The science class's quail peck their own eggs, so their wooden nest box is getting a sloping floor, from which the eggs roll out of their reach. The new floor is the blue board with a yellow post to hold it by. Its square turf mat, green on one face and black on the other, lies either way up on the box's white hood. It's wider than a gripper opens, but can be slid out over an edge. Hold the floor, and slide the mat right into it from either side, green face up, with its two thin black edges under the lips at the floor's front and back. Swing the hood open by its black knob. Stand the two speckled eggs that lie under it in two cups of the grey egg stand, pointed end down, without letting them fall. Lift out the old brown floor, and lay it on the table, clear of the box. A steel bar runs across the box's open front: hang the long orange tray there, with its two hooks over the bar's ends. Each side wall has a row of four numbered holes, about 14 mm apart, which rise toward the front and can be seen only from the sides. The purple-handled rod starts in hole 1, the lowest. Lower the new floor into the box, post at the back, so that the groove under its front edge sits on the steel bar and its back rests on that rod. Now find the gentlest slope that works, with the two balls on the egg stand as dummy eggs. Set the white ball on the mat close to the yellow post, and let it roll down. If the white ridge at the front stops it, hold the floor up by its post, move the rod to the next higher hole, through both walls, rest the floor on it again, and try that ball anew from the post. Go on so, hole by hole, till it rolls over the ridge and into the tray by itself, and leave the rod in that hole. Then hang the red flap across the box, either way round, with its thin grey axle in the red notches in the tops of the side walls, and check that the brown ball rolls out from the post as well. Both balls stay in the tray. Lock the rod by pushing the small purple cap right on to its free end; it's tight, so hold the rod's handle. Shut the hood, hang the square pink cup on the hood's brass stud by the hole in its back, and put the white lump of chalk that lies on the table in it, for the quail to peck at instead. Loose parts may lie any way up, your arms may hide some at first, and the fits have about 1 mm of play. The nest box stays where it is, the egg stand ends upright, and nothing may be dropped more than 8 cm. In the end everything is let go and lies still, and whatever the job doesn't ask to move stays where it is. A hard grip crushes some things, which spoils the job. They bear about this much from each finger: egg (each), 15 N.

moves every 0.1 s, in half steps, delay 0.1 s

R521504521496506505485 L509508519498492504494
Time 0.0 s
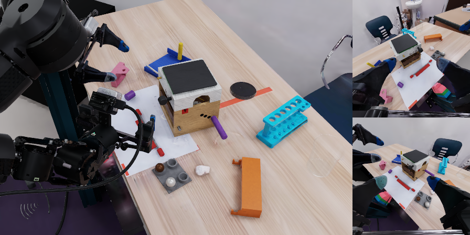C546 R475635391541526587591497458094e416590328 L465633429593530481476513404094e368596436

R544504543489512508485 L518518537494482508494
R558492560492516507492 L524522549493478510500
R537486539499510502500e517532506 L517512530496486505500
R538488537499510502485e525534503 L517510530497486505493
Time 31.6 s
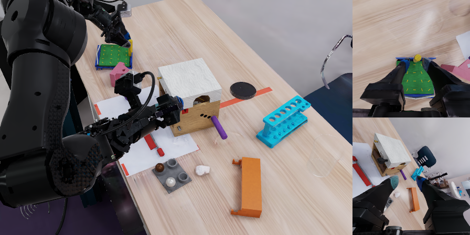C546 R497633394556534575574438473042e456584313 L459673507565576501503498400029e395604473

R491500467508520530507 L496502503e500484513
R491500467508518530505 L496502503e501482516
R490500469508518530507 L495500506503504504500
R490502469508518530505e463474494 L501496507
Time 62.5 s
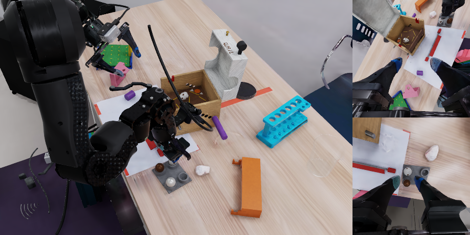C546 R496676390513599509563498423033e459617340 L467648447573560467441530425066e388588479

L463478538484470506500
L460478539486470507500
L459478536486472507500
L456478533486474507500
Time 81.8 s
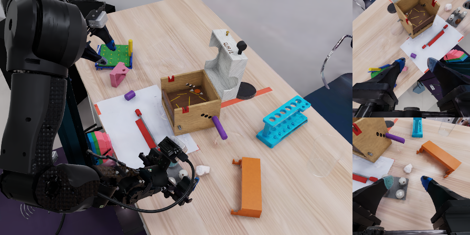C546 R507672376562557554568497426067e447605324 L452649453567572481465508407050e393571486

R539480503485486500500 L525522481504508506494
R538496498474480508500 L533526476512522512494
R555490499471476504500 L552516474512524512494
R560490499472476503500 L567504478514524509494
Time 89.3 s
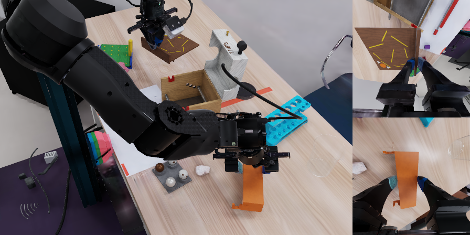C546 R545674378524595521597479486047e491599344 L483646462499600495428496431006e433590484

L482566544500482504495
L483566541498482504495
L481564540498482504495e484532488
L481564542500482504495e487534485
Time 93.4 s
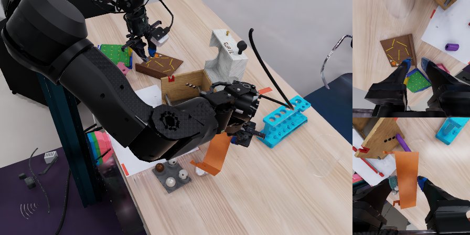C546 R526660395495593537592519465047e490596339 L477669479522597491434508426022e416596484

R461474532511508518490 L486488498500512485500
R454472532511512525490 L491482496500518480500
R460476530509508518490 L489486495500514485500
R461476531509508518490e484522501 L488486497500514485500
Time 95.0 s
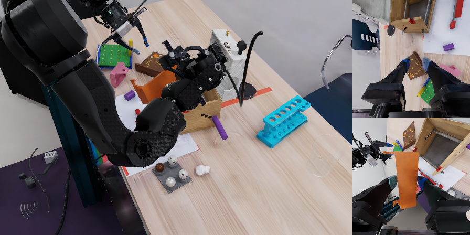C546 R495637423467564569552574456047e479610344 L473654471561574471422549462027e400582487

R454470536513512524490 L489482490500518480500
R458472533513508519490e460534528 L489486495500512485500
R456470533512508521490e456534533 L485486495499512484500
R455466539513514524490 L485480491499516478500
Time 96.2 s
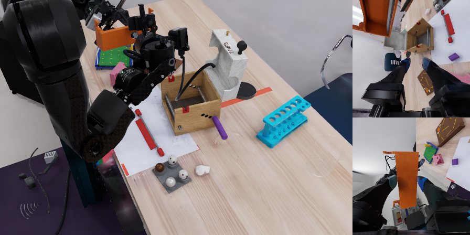C546 R473620443466530589506595470047e455623360 L468641463573542447441579482027e396578487

R492496503e481502513 L483474485498518475500
L479472484499520473500
L481472484499520473500
L482472483497520472500
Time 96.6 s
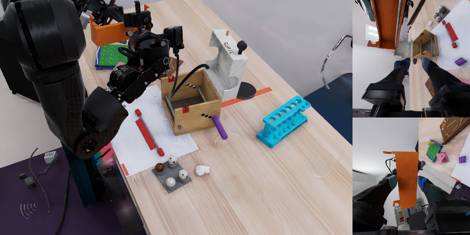C546 R471619444465529589504596471047e451623362 L464635459572528436455589488027e396578487

L483472483498520471500
L484470482498520471500
L484468482498520471500e494518493
L487470485497518472500e493520492
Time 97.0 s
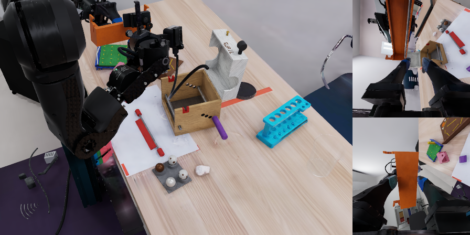C546 R470619444465528589503596471047e451623362 L460628455565512425474596493027e396579486

L484482486496514480500
L483490483496512485500
L499490488499506488500
L505496489500504496500
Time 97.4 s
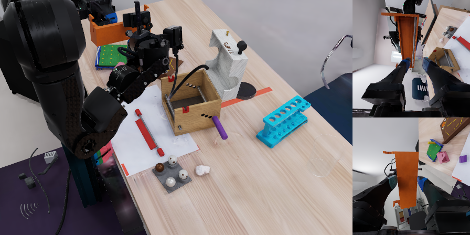C546 R470619444465528589503596471047e451623362 L458623451558501418487599493027e395582486

L508496488500502496500
L509492486498502495500
L509492486498502495500
L508492488501502494500
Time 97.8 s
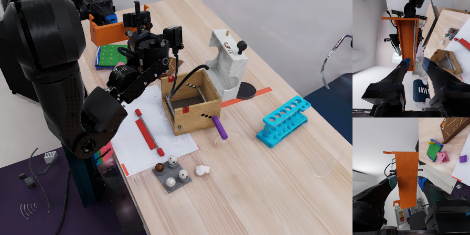C546 R470619444465528589503596471047e451623362 L458623449556500417489599492027e395583485

L507494494e492512494
L505496498e492512494
hold
L494506495
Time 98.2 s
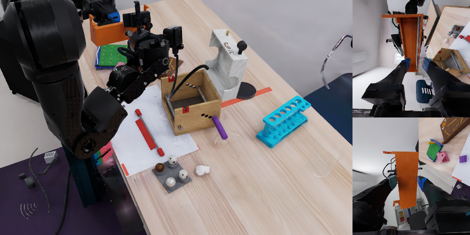C546 R470619444465528589503596471047e451623362 L460621448556498417493600494027e395584485

hold
hold
hold
L504502491
L508504484497500501500
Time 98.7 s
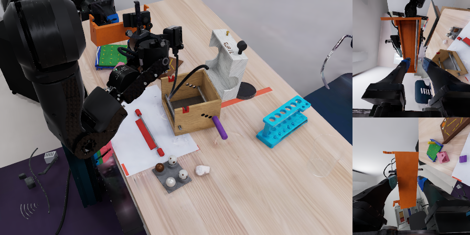C546 R470619444465528589503596471047e451623362 L459622448556499417492599493027e395584484

L511502481
L509502485
L505500489
L507500490e493516490
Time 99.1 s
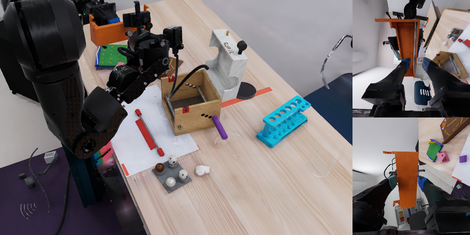C546 R470619444465528589503596471047e451623362 L461623445556498417492599492027e395586484

L510500489e492520489
L510498487
L503502488
L502498496498500499472
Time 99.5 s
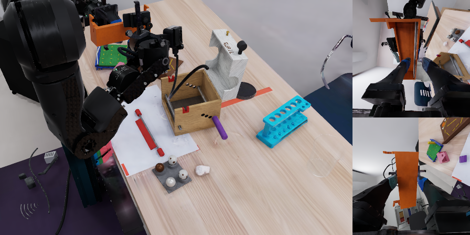C546 R470619444465528589503596471047e451623362 L462623442555498417492599492027e394589483

L502500501498500499472
L502500501500500500486
L500500500500500500495
L502500501500500500495
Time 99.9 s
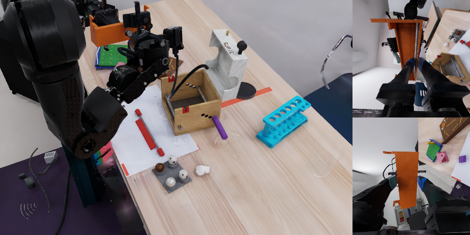C546 R470619444465529589504595470047e451623362 L463622442555497417492599491006e394589482

L501500503500500500495
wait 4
R500500500501500503514
R500500500501500503514
R502500501500500500512
R503504499
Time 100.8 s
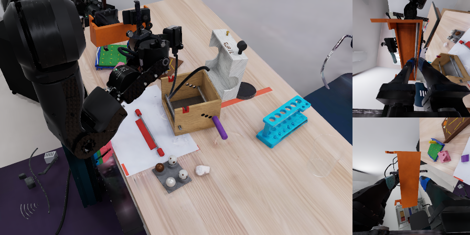C546 R470618444465527589502596472059e451623362 L462623442555497416491599491006e394589482

R502504501
R502504501
hold
hold
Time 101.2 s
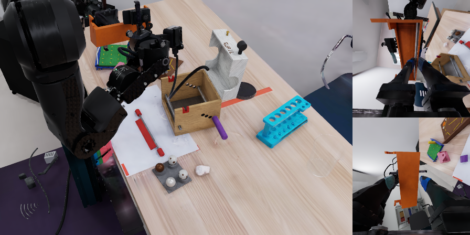C546 R470619444465528589503596471060e451623362 L462623442555497416491599491006e394589482

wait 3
R511492472
R521484446
R521486450
R514500451496504489500 L503512499507494512495
R513508444493504481500 L503524499517488525495
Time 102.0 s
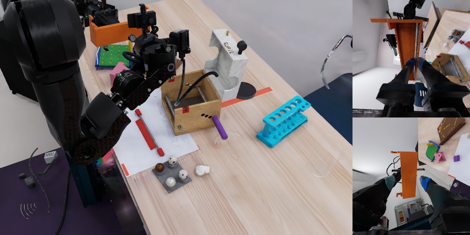C546 R474617436467529590505595471060e452623357 L463623442556499417490599492006e394588483

R515516439491504472500 L495528497519488531495
R515520443489504466500 L491528496518488533495e487462505
R513524444487506465500e473486454 L493528497518488533495e489466504
R515524445487508465500e468482454 L494528495516488532495
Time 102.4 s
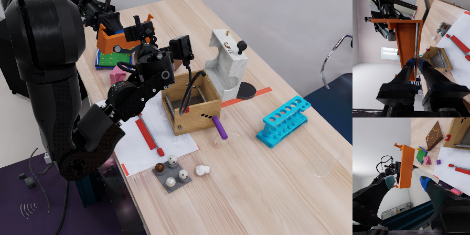C546 R478620425477541588523590464060e450621347 L464628443563521425470596502006e392582484

R513526444487506465505 L490530493518488533495
R513526444487506465505 L494526495519488531495
R513526444487506465500 L494526493517490530495
R513524444487506465500 L496526494517490530495
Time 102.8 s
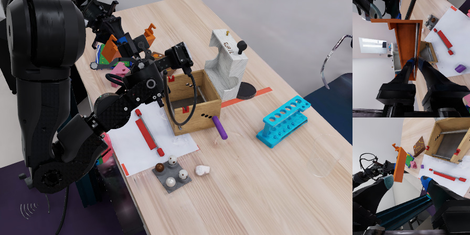C546 R481624414493552585544578456064e443616339 L464635443563545437449585509006e392577485

R513524444487506465500 L498524495517488530495
R511526443487506467500 L503520495518488528495
R511526443487508467500 L507518494517488525495
R511526443487508467500 L510516493515488525495
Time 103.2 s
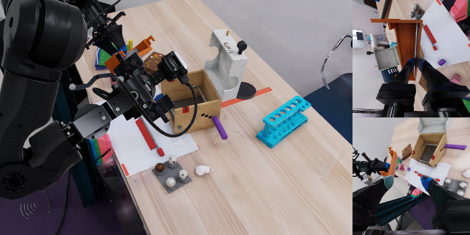C546 R485628403511558580560560448064e433609333 L463642443554568451428568514006e392578485

R511522443488506468505 L510516493515488525495
R511522443488506468505 L512514493516488523495
R514520442486506469500 L513514491516488523495
R513518440482508472500e462458491 L514516489516488523495
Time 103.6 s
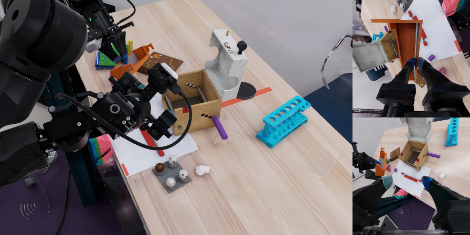C546 R488631392530559575572538442069e422602332 L462648444542584466413548513006e395587483

R515512439481506469500e471454486 L516516490516488523495
R509512438480502471500 L523512502521490521495
R512510437480504473500 L528516506525488523495
R514510436480506471500e478464496 L530520501523488522495
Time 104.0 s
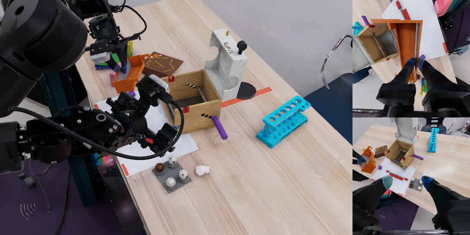C546 R491633380546559566576512436069e416595331 L461653442524595479404526506006e406593484

R507506461490504484500e495464478 L534530483518484519495
R496508485 L531544466514480518495
L524552449508482517495
L518548447505484513495
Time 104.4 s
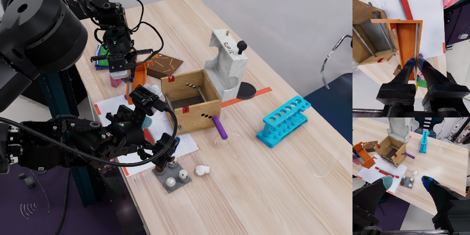C546 R493633374554558561575500434069e414590330 L466661440510599494401510495006e420602480

Re509482480 L513542453504486511495
Re511478476 L507534461500488509495
R496504500 L509528471499492506495
L510524483502494505495
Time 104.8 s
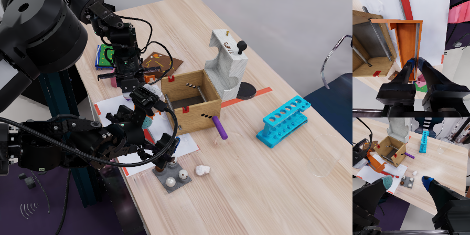C546 R493633374554558561575500434069e415589327 L469668432504600497401504485006e428609472

L509520486502496505495
L508516488
L507514490501498503495
L506512492
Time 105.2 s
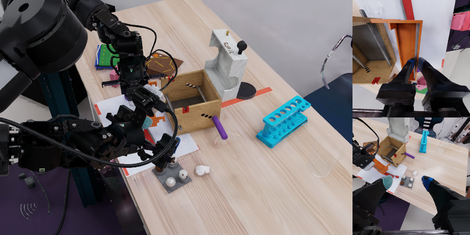C546 R493634374554558561575500434069e415588327 L471672430501600498402501482006e431611469

L507512490499496502495
L507514490
Re503492493 L503510493
Re503492493 L502504496
